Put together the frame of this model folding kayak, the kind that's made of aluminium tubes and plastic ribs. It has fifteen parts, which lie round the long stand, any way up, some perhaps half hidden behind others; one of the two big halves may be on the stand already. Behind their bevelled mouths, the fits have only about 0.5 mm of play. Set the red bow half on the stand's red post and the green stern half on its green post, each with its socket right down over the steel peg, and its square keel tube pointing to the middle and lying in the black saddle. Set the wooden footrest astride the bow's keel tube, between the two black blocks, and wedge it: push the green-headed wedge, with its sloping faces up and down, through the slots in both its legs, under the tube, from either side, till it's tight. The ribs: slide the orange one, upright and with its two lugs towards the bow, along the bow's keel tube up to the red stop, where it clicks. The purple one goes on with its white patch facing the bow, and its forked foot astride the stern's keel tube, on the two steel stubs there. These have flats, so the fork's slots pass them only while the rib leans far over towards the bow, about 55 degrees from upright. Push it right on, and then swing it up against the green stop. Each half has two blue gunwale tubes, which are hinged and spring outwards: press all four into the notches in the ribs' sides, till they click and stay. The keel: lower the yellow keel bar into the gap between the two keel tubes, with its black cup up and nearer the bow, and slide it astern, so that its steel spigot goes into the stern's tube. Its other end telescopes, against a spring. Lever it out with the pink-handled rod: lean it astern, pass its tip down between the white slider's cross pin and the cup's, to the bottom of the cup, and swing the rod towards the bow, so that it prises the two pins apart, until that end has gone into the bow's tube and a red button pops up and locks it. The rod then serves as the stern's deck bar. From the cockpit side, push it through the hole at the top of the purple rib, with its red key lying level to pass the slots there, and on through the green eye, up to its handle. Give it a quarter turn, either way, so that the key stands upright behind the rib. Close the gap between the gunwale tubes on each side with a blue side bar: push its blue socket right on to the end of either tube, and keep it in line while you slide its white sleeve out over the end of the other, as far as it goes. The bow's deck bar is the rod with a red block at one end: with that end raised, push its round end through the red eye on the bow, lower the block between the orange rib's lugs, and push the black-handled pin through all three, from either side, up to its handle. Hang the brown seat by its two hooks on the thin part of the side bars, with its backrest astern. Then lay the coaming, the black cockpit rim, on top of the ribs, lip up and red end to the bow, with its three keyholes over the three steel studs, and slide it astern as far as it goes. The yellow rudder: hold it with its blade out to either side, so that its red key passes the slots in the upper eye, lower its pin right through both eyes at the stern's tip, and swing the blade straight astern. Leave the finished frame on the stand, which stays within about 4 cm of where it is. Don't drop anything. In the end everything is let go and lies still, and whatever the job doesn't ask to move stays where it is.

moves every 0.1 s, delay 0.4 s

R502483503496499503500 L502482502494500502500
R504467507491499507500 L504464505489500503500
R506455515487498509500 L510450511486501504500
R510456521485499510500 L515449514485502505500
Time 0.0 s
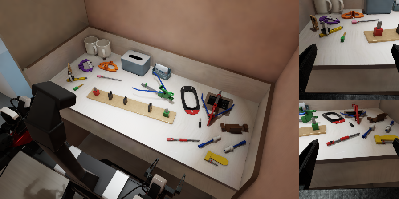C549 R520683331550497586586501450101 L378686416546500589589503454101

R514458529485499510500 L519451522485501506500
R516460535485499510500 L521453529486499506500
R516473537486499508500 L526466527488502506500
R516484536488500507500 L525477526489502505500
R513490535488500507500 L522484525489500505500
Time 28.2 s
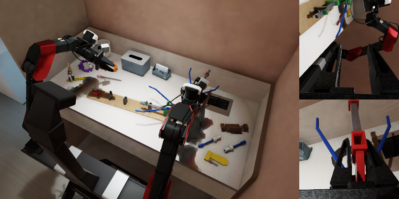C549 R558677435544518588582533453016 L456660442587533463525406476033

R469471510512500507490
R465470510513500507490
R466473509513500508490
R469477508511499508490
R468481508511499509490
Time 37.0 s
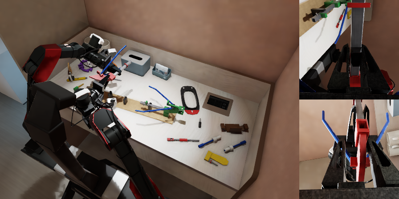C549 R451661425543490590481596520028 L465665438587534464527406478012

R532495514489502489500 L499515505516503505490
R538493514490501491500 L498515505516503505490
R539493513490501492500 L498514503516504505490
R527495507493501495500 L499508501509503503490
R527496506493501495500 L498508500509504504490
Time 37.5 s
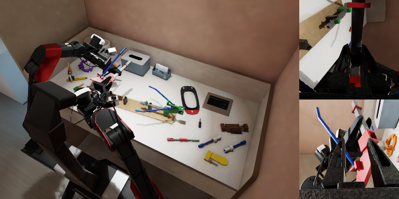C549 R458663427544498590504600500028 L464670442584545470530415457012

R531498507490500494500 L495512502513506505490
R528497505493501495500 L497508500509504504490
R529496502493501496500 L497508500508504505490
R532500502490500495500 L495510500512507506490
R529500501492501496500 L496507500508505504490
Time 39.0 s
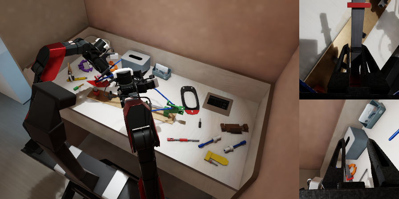C549 R499660431544526586526588460028 L456685446562577485525463411012

R527504483489499500500 L490507499509511508490
R525503485492501500500 L493505498505508506490
R524501483493501501500 L493504498505508505490
R525505478490499501500 L489506498507511507490
R523504482492501500500 L492504497505508506490
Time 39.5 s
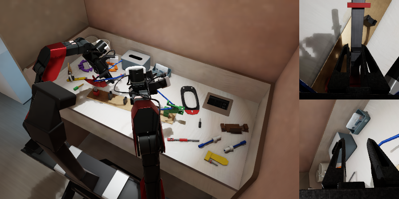C549 R510662426541540582528580447028 L451688446550586489513480403012

R521502480492501502500 L492503497504509506490
R520506475489499503500 L488504497506512507490
R520503479493501502500 L491503498504508505490
R517501477494501503500 L491503497504509506490
R516504474491500503500 L489503497505512508490
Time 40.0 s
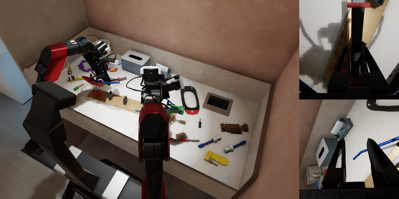C549 R520664418539551577527574438028 L446690446540591490499490401012

R516503477492501502500 L492502497503509506490
R512501481495501503500 L493502498502508505490
R509503482495500503500 L492503498502508505490
R509503482495500502500 L493502498502507504490
R507502485496500502500 L495502498502506504490
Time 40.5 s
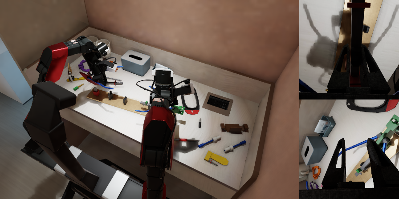C549 R528665407537562569524566429028 L441692446528596492482497402012

R505502490497501501500 L496501497501504503490
R504502492497501501500 L497503497501504502490
R503503492497500501500 L496505498501504503490
R504503491497500501500 L495505497501504503490
R503502493 L497504497501504502490
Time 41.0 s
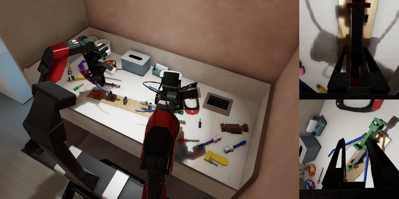C549 R531665401534567566521563425028 L438693446521598493471500404012

R502502496 L498505497
R501502498 L499505498
R501502498 L499503498
R501502498 L499501498
R501502499
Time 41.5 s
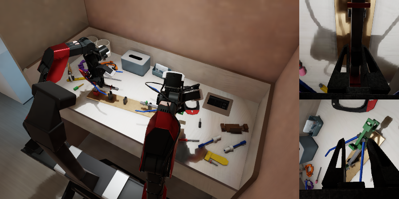C549 R532666398533569564520561424028 L436695445517598494466500406012

hold
hold
hold
hold
hold
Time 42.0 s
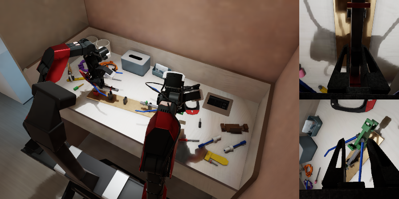C549 R533666398533570564520561423028 L436696445517598494466500406012

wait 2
L500503499
L500505499
L500507499500499501490
L500508499
L500506499
L500505499
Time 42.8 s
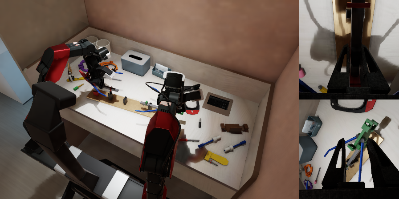C549 R533666398533570564520561423028 L436697445517598494465500406012

L500504500
L500504500
L500504500
L500504500
L500505500
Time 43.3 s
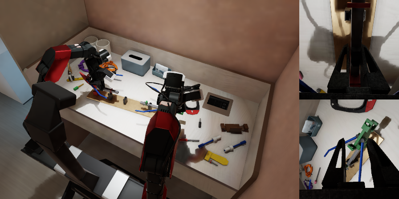C549 R533666398533570564520561423028 L436700444516599494465500406012

L500507500
L500505500
L500506499
L500507499
L500506499
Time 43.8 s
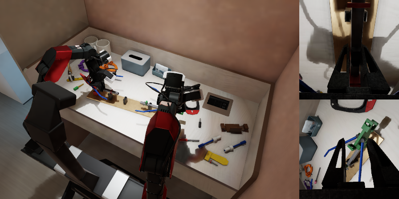C549 R533666398533570564520561423028 L436702445516599495465501406012

L500506500
L500507500
L500506499
L500505499
L500505499
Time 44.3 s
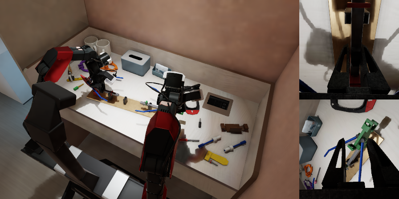C549 R533666398533570564520561423028 L436705445516599495465501406012

L500505500
L500506500
L500507499
L499509499
L499509499
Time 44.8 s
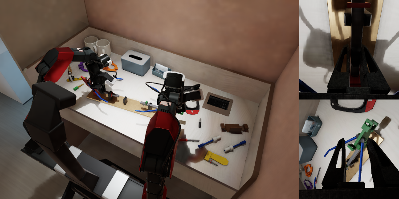C549 R533666398533570564520561423028 L436706445516599495465501406012

L500500500500500500490
hold
hold
hold
L500502500499500500514
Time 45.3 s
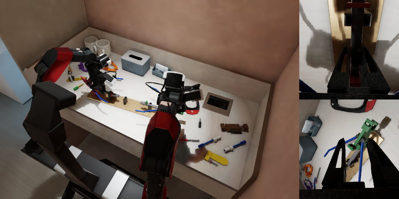C549 R533666398533570564520561423028 L436707445518598496465503406012

L500501500500500500513
L500501500500500500510
hold
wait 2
L498491501
L496481502
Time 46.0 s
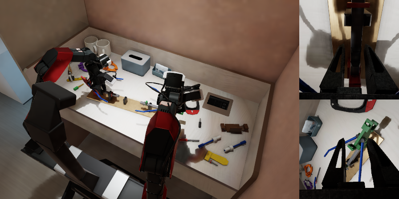C549 R533666398533570564520561423028 L436707445518598496465503406023

L493471505502500499500
L489465508504501498500
L483461510507505498500
L477460513510508498500
L471460514513510498500
L467460513515510498500
L465463511515510499500
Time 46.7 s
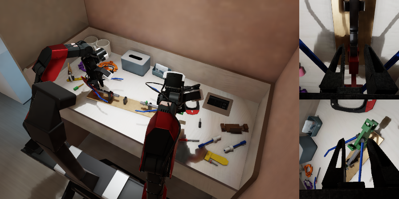C549 R533666398533570564520561423028 L433696446517598498462505408023

L464465510515510501500
L465473512513510503500
L467479515512510505500
L478488511508505503500
L480493514507505504500
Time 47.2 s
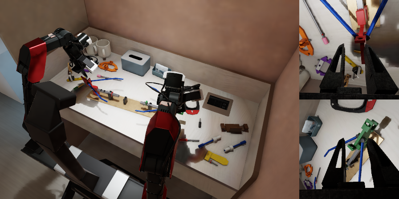C549 R533666398533570564520561423028 L417677452520596519442527423023

L475494520509510507500
L480495517506505505500
L480500518504504506500
L478505523505509509500
L480506520503505507500
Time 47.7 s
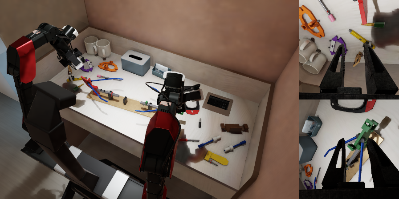C549 R533666398533570564520561423028 L405671458516594529428531438023

L482510520501504507500
L481514524501506509500
L480517526501505508500
L481518525500505508500
L480519525499506508500
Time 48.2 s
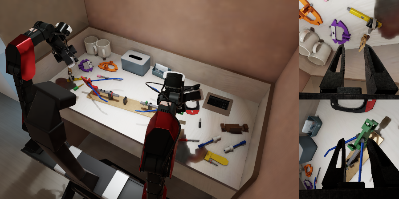C549 R533666398533570564520561423028 L395672468507593535417525451023

L480521527499506508500
L479523526499505508500
L480522522499504507500
L482520518499503506500
L487514512499502505500
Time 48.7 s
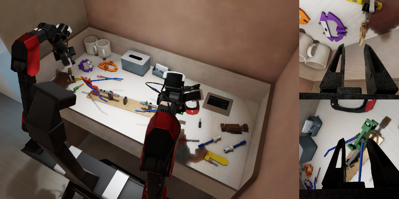C549 R533666398533570564520561423028 L387680479499594535409513461023

L490512509499502503500
L492512507499502502500
L492512506
L494510505499501502500
L495508505
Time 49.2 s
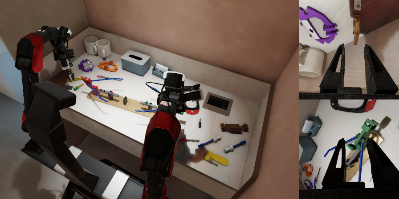C549 R533666398533570564520561423028 L379689489491594534405502469023

L495507504
L495507503
L496508502
L497508502500500501500
L498505501
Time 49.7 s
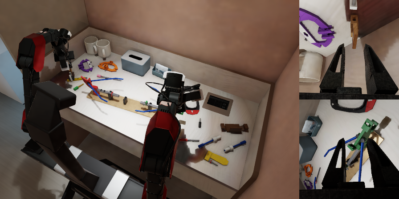C549 R533666398533570564520561423028 L377694491490594533404500470023

L498502501
hold
hold
L498506502500500500494
L497512504500501500494
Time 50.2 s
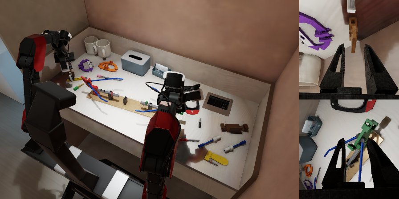C549 R533666398533570564520561423028 L376696492489594533404500470023

L498511502
L498510502
L499508503
L498509502
L498508501
L498507502
